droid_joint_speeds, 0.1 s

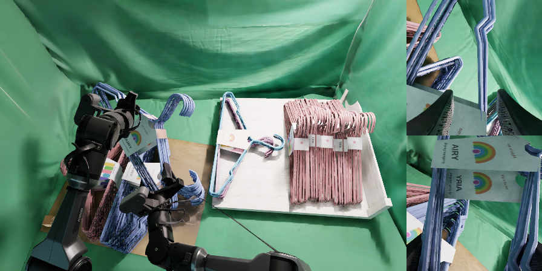R joints 77 129 -108 -89 61 70, 305 199 242, 96 24 -16, 29 -81 50, 78. L joints -18 91 -105 23 66 -80, 428 263 358, 73 13 -67, 64 -47 61, 39. Camera 2 3 910, 54 8 -84, 3 -100 -8

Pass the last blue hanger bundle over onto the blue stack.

[0.00, -0.01, 0.03, -0.01, 0.00, 0.01, 0.63, 0.01, 0.00, 0.00, 0.00, 0.01, 0.00, 0.60]
